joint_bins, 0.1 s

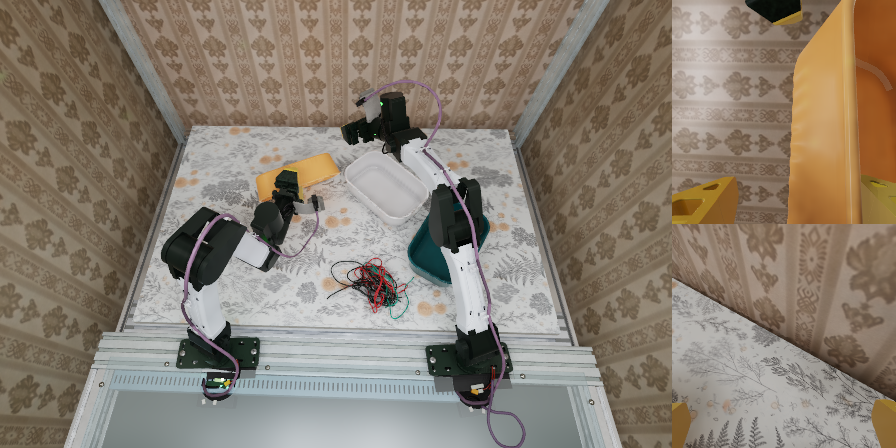R joints 16 141 126 -13 -14 -7, 630 -40 165, 73 52 -46, 58 -82 -1, 94. L joints -29 108 34 78 -12 89, 427 132 158, 97 -25 6, 5 -5 -100, 55. Camera -175 -6 948, 50 3 -86, 3 -100 -2

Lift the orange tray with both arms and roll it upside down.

128 128 128 128 128 128 254 124 124 132 110 117 119 219
